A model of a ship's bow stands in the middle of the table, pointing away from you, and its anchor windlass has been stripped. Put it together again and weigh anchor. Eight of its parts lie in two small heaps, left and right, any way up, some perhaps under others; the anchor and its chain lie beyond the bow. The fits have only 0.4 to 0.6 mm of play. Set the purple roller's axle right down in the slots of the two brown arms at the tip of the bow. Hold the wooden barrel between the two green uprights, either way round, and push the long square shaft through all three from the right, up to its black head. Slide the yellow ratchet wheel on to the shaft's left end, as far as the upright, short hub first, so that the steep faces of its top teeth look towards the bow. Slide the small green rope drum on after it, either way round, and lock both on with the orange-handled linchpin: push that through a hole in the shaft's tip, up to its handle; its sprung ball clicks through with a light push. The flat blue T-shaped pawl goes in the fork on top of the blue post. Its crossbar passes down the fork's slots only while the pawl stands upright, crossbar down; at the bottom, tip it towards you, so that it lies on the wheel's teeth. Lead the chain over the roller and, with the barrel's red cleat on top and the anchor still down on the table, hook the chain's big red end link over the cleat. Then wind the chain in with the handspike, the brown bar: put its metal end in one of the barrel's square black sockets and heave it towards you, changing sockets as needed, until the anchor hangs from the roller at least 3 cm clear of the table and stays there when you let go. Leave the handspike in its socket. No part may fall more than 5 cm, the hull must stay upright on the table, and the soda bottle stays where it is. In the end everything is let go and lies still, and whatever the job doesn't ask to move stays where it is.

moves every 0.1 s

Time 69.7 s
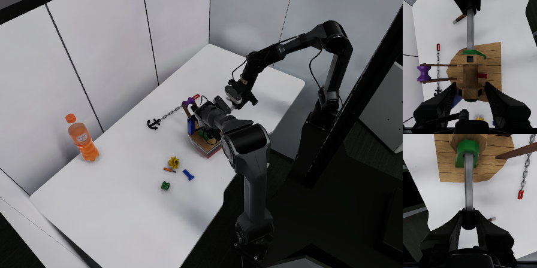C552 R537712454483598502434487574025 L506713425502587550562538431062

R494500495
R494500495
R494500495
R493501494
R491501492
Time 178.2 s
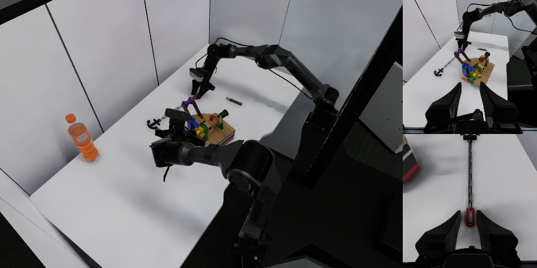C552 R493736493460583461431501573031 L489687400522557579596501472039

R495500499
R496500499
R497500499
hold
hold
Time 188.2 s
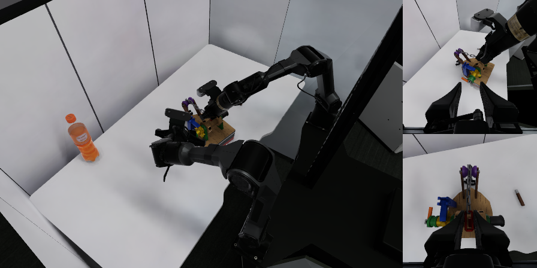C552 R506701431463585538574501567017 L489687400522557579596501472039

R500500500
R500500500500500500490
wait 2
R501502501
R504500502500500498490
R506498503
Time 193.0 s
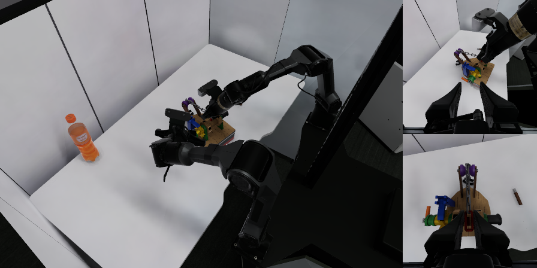C552 R507701431465585539574500567017 L489687400522557579596501472039

R498510502
R498512502
R498514502
R500500500500500500490
hold
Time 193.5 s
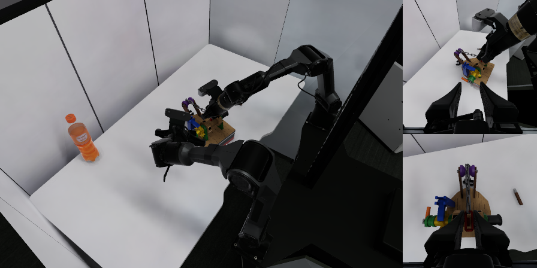C552 R507701431464585539574501567017 L489687400522557579596501472039

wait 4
R498500500
R498500501500499499490
R498500501
R498500501
R499500502
R500500503
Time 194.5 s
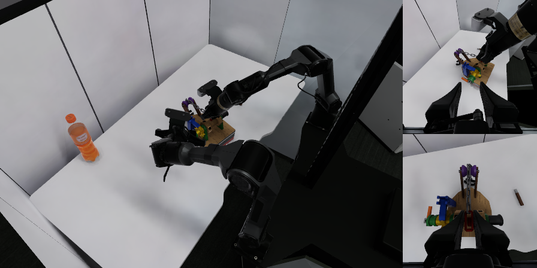C552 R507701431464585538574501568017 L489687400522557579596501472039

R500501503
R500501503
R500500503
hold
hold
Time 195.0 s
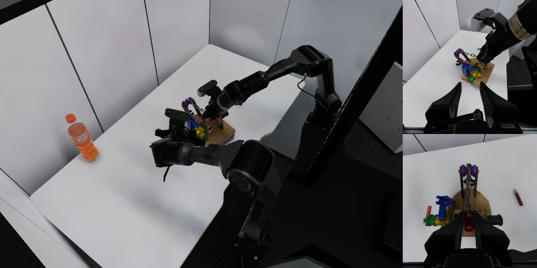C552 R507701431465585538573500568017 L489687400522557579596501472039

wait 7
R499500500499500500490
R498501500
hold
hold
hold
hold
hold
hold
R500501499
R500502499
R500504499
R501505499
R502506500
R502508497
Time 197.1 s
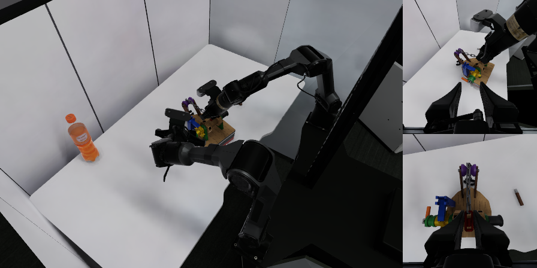C552 R507702431465586538574500568017 L489687400522557579596501472039

R502509495500499499490
R501509498
R499508502
R501508505500500500490
R503508506499500501490
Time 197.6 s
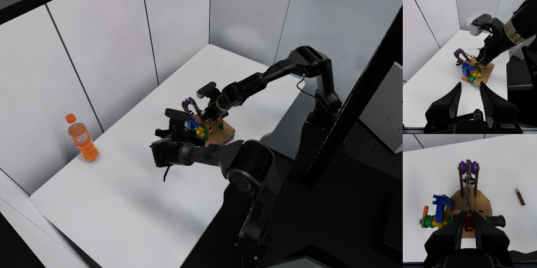C552 R507704431466586537573500568017 L489687400522557579596501472039

R505508502
R506505499
R506503498
R504502497
R503504495
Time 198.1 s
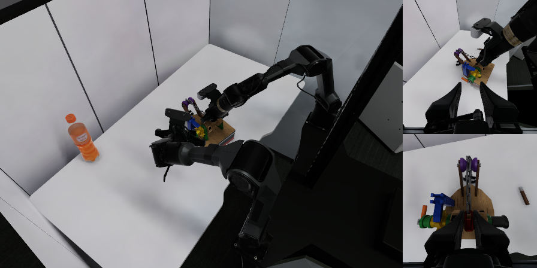C552 R507706431464586536573502568017 L489687400522557579596501472039

R502503498
R502504501
R502504501
R502505500
R503507500
R503508500
R500500500500500500490
hold
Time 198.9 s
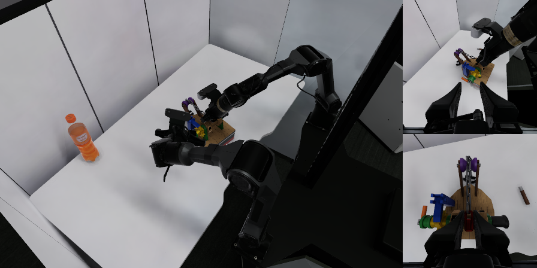C552 R507706431464586536574503568017 L489687400522557579596501472039

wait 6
R500498501501500499490
R500496504502501498490
R500496503
R499497504
R498498505
R498498504
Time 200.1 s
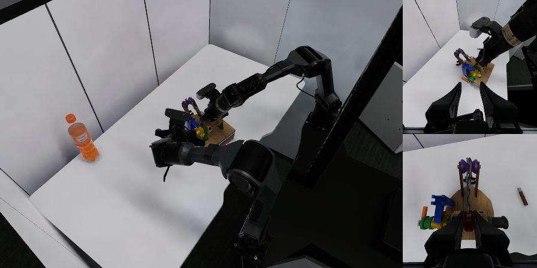C552 R506706432465586537573501568017 L489687400522557579596501472039

R499498503
R499498503
R500498502
R500498502
R500498502
R500498502
R500499502
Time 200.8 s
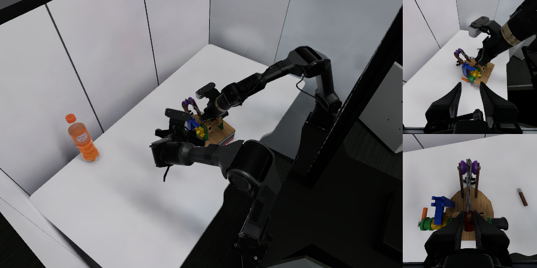C552 R506705432465586537574501568017 L489687400522557579596501472039

hold
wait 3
R500500501501500500514
R500500500501500500509
R500500500500500500505
hold
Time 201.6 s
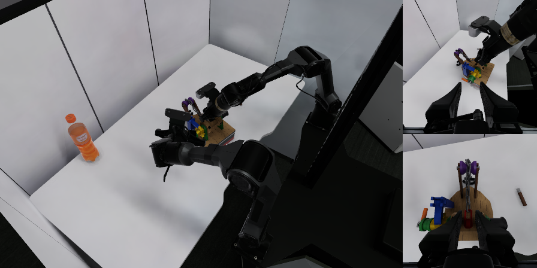C552 R506705432466586537574500567026 L489687400522557579596501472039

hold
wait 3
R507485499500500499500
R515470499500500498500
R520469523499500492500
R523475546497500488500
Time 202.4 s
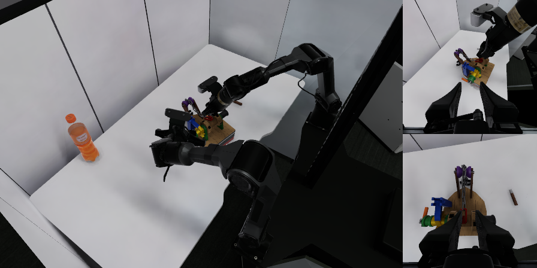C552 R509698436469588537574497568026 L489687400522557579596501472039

R526492562495497483500
R528505567494495481500
R533518561492492481500
R536527555490491482500
R538533550487490485500
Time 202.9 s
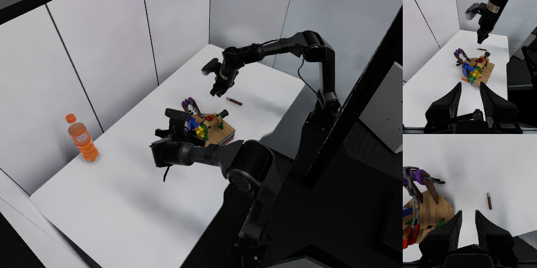C552 R522702463492596527567485573026 L489687400522557579596501472039

R538536546485489488500
R536540540484489492500
R536544535484490495500
R533544526486492498500
R530543520488494500500
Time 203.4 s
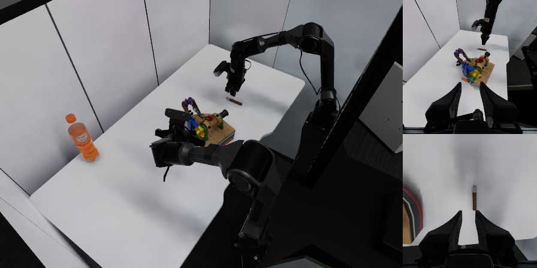C552 R539719479503600506556494582026 L489687400522557579596501472039

R521533512491496502500
R514524506494498502500
R506514501497499502500
R502508499
R500505498
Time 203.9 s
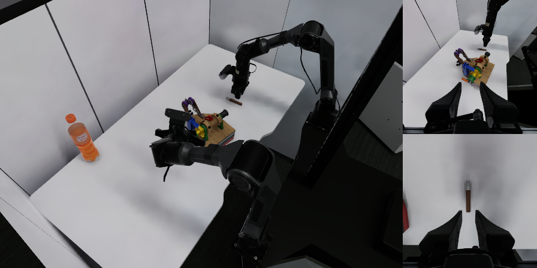C552 R544725482501600500553500585026 L489687400522557579596501472039

R500504498
R501504498
R501503498
R501503498
hold
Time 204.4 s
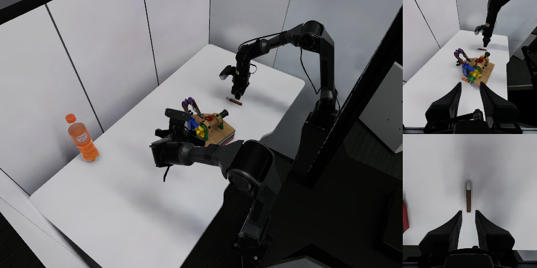C552 R544726482501600499554500584026 L489687400522557579596501472039

hold
hold
hold
R500513501
R500526501
R500530501
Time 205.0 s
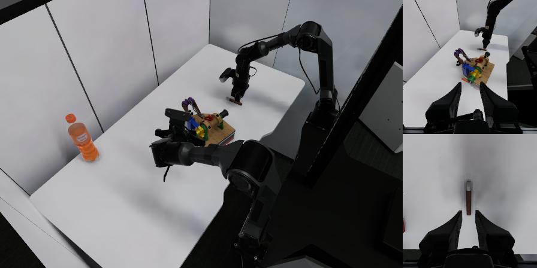C552 R544731482501600499554501584026 L489687400522557579596501472039

R500528501
R499518501
R498511501
R499505501
R500502500
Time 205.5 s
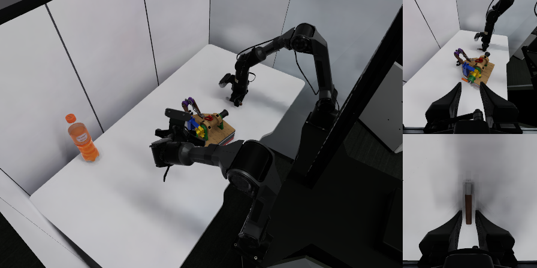C552 R544737482500600499554501584026 L489687400522557579596501472039

hold
hold
hold
R500500500500500499475
R500500500500500499475
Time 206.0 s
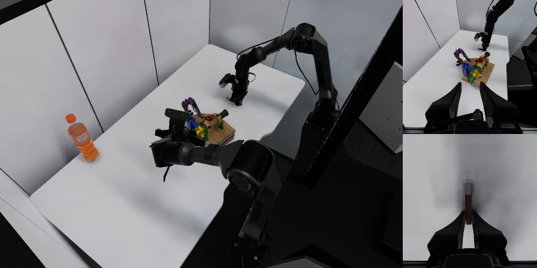C552 R544738482500600499554501584012 L489687400522557579596501472039

R500500500500500499488
R500500500500501499490
R500500500500501500490
R499500500500500500490
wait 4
R499483499500505500490
R499467497500509500490
R500469493499523500490
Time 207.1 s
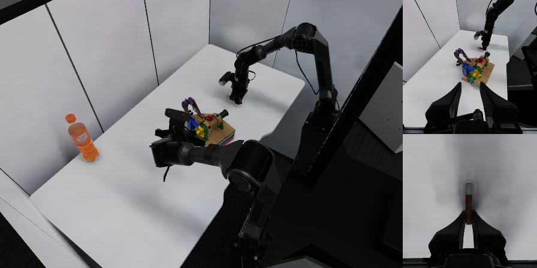C552 R543734482501600499560501580011 L489687400522557579596501472039

R499477489499535501490
R498490487499544501490
R497495486499547502490
R498496486499547501490
R498497485498547501490
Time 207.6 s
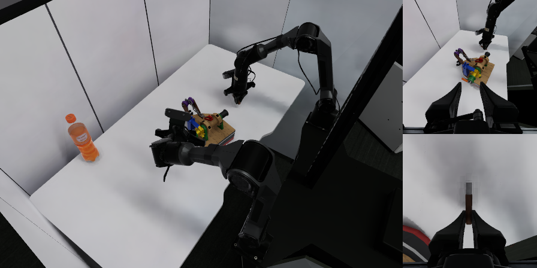C552 R542731478500600499592500539011 L489687400522557579596501472039

R499498485498547501490
R499498485498548502490
R500505486498545501490
R499510487499542501490
R499515492499528501490
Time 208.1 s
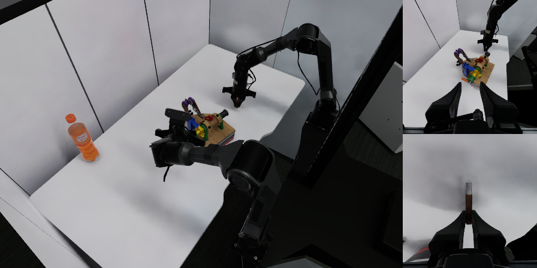C552 R540733473500600499596500472011 L489687400522557579596501472039

R500520495499515501490
R502516498500505501490
R502510498
R502504498
R502502498
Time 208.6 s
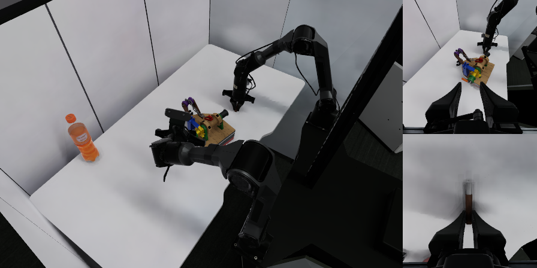C552 R540737472499600499593501464011 L489687400522557579596501472039

R502501498
R502501498
R502501498
R502501498
R502501498
R502501498
R502501498
R502501498
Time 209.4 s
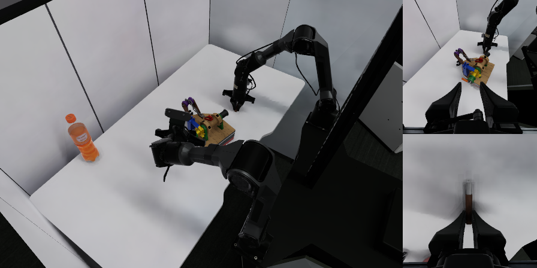C552 R540737472498600499593502464011 L489687400522557579596501472039

R502501499
R502501499
R502501499
R501500499
R501501499
R501501499499499499514
R500500499500499499508
R500500499500500500505
hold
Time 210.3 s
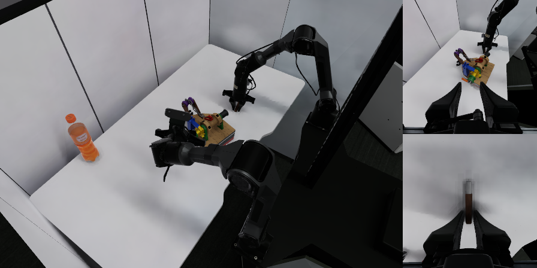C552 R540737472498600499593502464019 L489687400522557579596501472039

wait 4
R501485501496499501500
R502469502492499502500
R503467505480499507500
R501470511471500513500
R497476513469499516500
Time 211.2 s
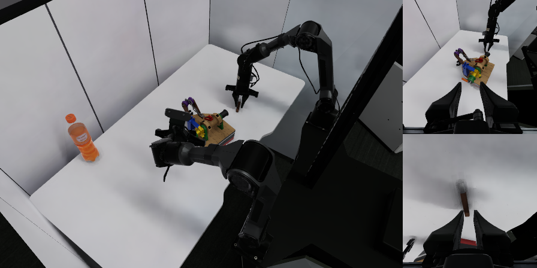C552 R542731473493597476593498463019 L489687400522557579596501472039

R496480512471499517500
R495484509479498513500
R496488507486499510500
R496490506493499506500
R495491506497499504500
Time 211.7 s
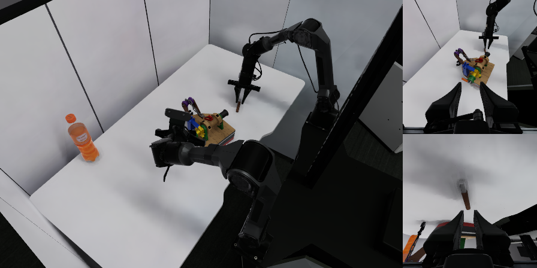C552 R543728474482586453593500463019 L489687400522557579596501472039

R495492506499499503500
R496493507
R496493507
R496493507
R497494505
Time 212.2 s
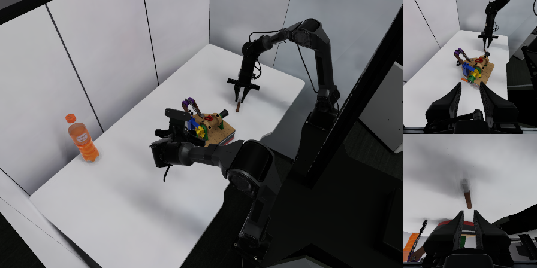C552 R542727475481586452593501464019 L489687400522557579596501472039

R498496503
R499498501
hold
hold
hold
R499511495501494500510
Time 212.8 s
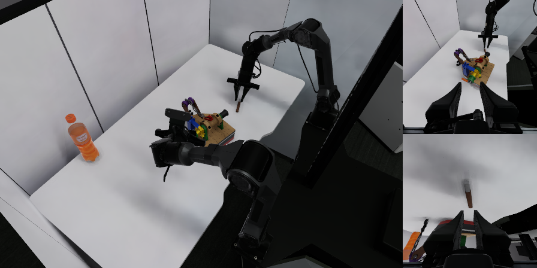C552 R542726475480585452593502464021 L489687400522557579596501472039

R497522489501488499510
R497526487501489499506
R497526486501493499500
R498520492502497500500
R499516494
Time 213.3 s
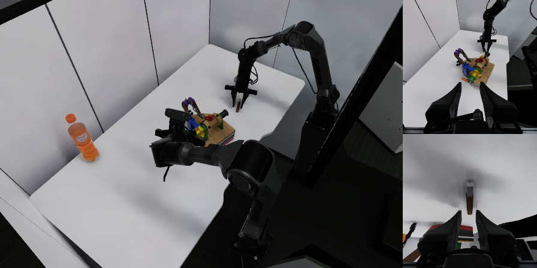C552 R540733472485585450596502474028 L489687400522557579596501472039

R500511495
R501508496
R501506497
R501506497
R501506497
R501506497
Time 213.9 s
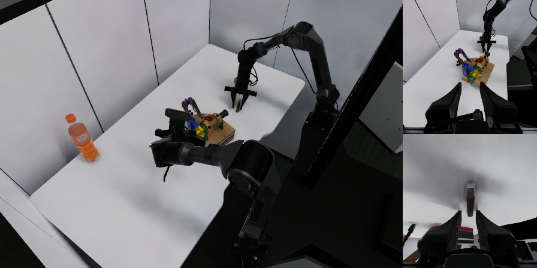C552 R540734471485586451596502474028 L489687400522557579596501472039

R502505497
R501503498
hold
hold
hold
hold
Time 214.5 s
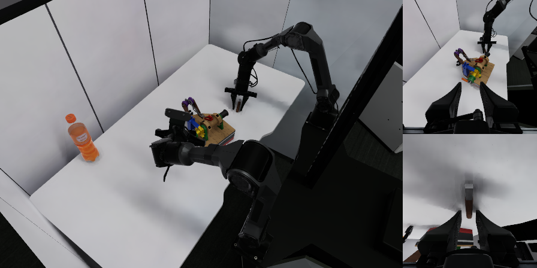C552 R540735471485586451597502474028 L489687400522557579596501472039

R500500500500500499472
R500500500500500499472
R500500500500500500486
R500500501500500500490
R500500501500500500490
R500500500500500500490
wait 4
R500483500502495502490
R499465500504490503490
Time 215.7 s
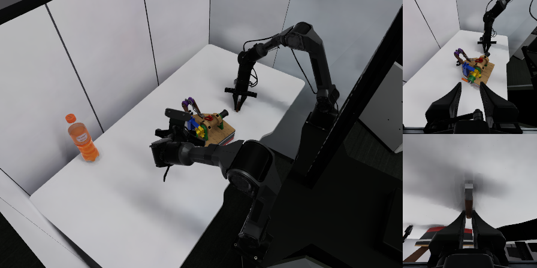C552 R540734470486586451597502476011 L489687400522557579596501472039

R497464499508476507490
R495469499512464511490
R495480499514456513490
R495485500515453513490
R494487501515453512490
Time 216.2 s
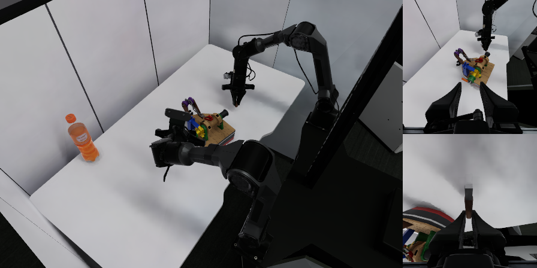C552 R538726470495591460595516525011 L489687400522557579596501472039

R493487502516453512490
R492487503516453511490
R491486503515452510490
R489486504515452509490
R488485504515452508490
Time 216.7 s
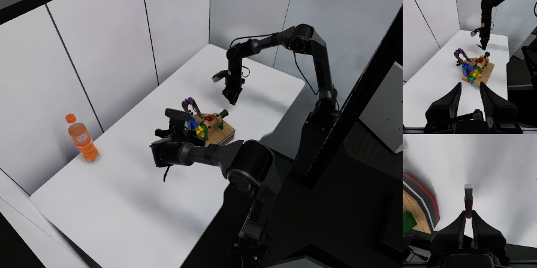C552 R535724470502597477557518580011 L489687400522557579596501472039

R486485504515452508490
R485486504515452507490
R483485503516452506490
R482484503516452506490
R480483503516452505490
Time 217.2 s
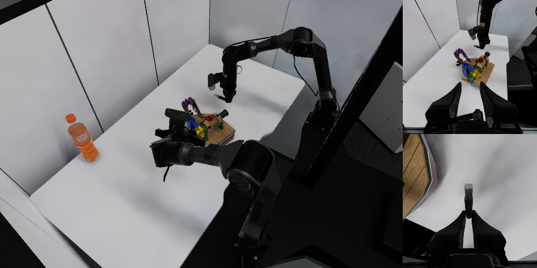C552 R530721471504600497494503600011 L489687400522557579596501472039

R479482503516453504490
R477480502517453503490
R476480500517453502490
R475479499518453502490
R474479497519453501490
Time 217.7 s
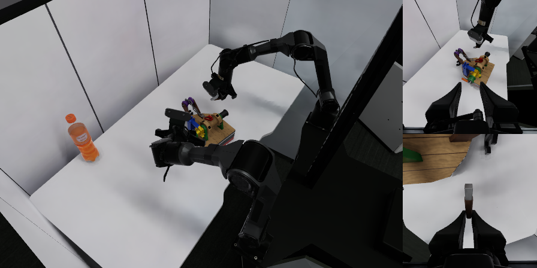C552 R523715471498599515440487579011 L489687400522557579596501472039

R473479496519453500490
R471477495520454499490
R471477493520454498490
R471477491521454498490
R470477489522455498490
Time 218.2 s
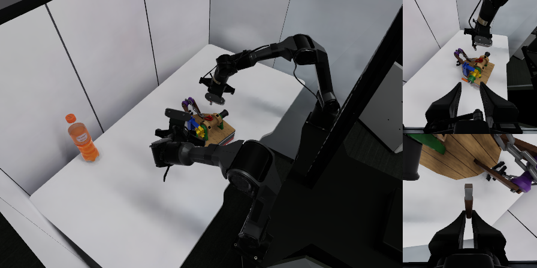C552 R511708467484592535404478515011 L489687400522557579596501472039

R469476487523455497490
R469476484524456496490
R469476482524456496490
R471480479525457495490
R472484476526457495490
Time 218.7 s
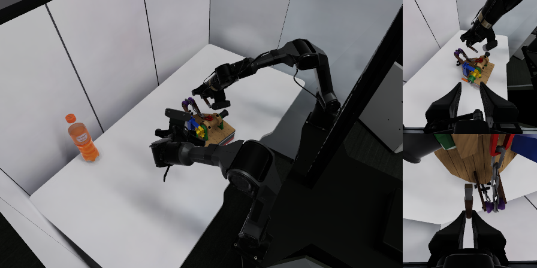C552 R501702460468583545410489458011 L489687400522557579596501472039

R481498479519469497490
R490510484512481499490
R497514491506492500490
R500512496503497501490
R499504498
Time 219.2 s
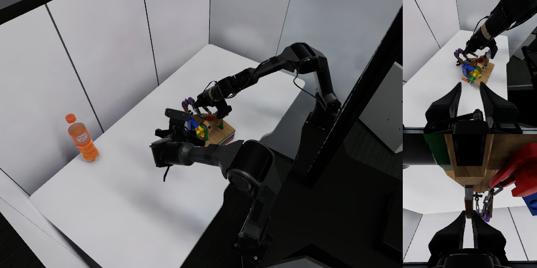C552 R497705454458577548425501434011 L489687400522557579596501472039

hold
R498497500
R498497500
R498497500
R499497500
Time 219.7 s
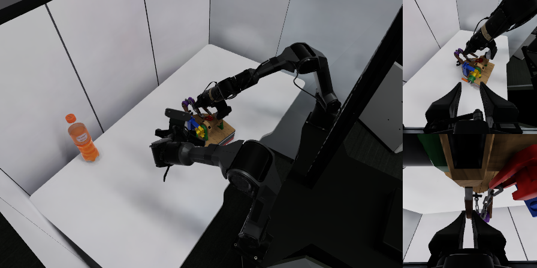C552 R497705454458577548425501433011 L489687400522557579596501472039

R499498500
hold
R500498500
R500498500
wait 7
R502500498500499499490
R504500496
R504500496
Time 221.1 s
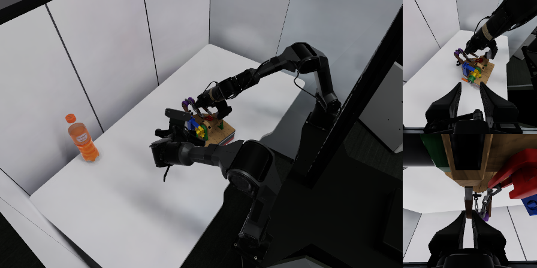C552 R497705453457576548426500433011 L489687400522557579596501472039

R504501497
R503501499
R502501500
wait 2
R501501501
R501500501
hold
R501500501
R501500500
hold
R501501499499500501490
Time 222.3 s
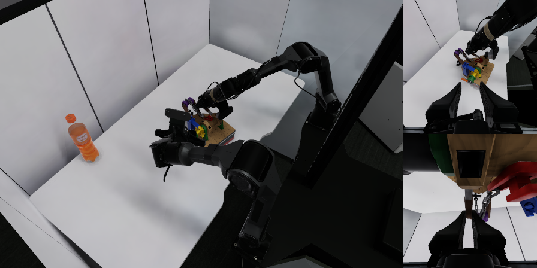C552 R498705452457576548426501432011 L489687400522557579596501472039

R500501498
R500502498500500500490
R500503497501500498490
R500502499
R500501501
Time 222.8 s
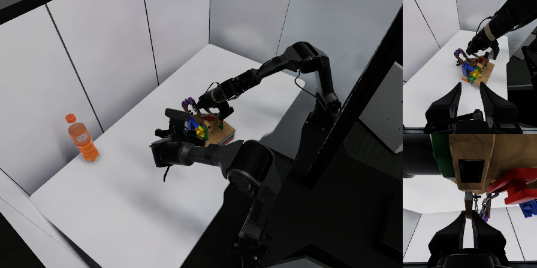C552 R498705452457576548427501432011 L489687400522557579596501472039

R500500501499500501490
R500499500497500503490
R500500498498500502490
R500502496500500500490
R500503498
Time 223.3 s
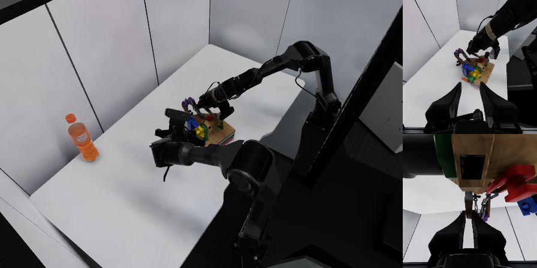C552 R498704452456576547427499432011 L489687400522557579596501472039

R500503499502500498490
R499503498
R499503498
R500502499
R500502499
R500500500500500500490
R500500500
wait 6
R502500499
R504500497
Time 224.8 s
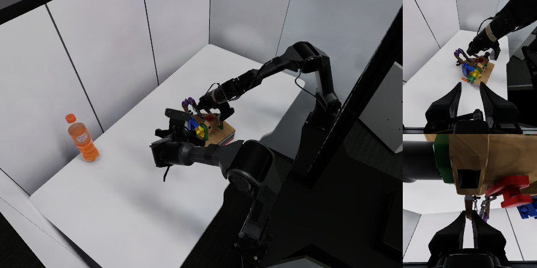C552 R499705451456577547427500432011 L489687400522557579596501472039

R506500495
R506499494
R504499496
R502499498
R502498499
